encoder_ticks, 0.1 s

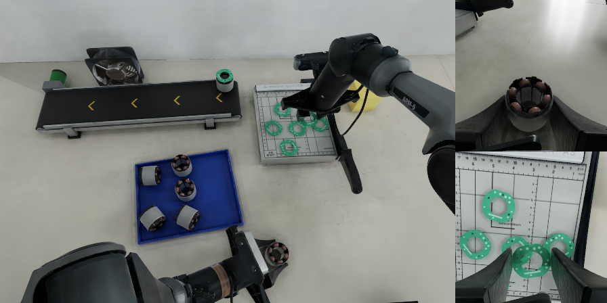R joints 12 124 -98 2 58 6, 460 -197 47, 15 4 -99, 9 -100 -2, 41. L joints -69 127 -32 0 -63 1, 157 -90 -15, 33 -82 -46, -93 -37 -1, 43. Camera 89 9 589, 46 -2 -89, -4 -100 0
2188,3463,939,2073,2706,2112,41,1263,3497,1681,2046,1327,2063,43

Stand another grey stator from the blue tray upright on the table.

2219,3383,1075,2052,2646,2179,35,1260,3511,1672,2052,1319,2056,37
